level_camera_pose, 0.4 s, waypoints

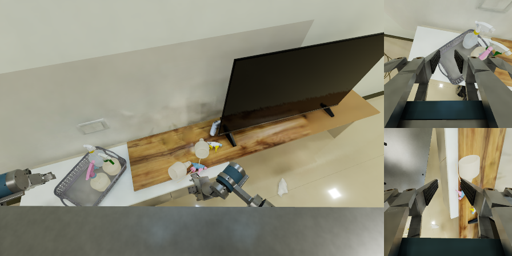R 11 882 292, -21 92 34, -24 -38 89, 53. L -616 769 284, -26 87 43, 86 1 51, 34. Base. Camera 1041, 0 81 59, 100 0 0
R503720323479592534476462589053 L346692321474587543586501551034 B500500500

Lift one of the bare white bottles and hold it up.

R503720323479592534476462589054 L346692321474587543586501551035 B512492522
